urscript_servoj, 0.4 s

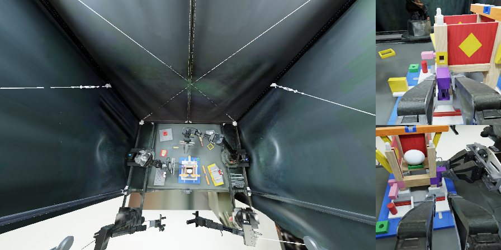R joints -27 42 -19 69 102 -119, 28 22 155, -96 12 -23, 12 99 1, 14. L joints -26 21 58 -27 -81 6, -98 54 104, -1 -100 0, -100 1 0, 16. Camera -180 15 1234, 43 -1 -90, 1 -100 1
servoj([-0.4782, 0.7279, -0.3260, 1.2121, 1.7740, -2.0741]) # right
rq_move(201) # right
servoj([-0.4609, 0.3726, 1.0053, -0.4683, -1.4214, 0.0997]) # left
rq_move(191) # left

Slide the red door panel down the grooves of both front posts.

rq_move(197) # right
servoj([-0.4614, 0.3645, 1.0063, -0.4714, -1.3968, 0.1033]) # left
rq_move(119) # left
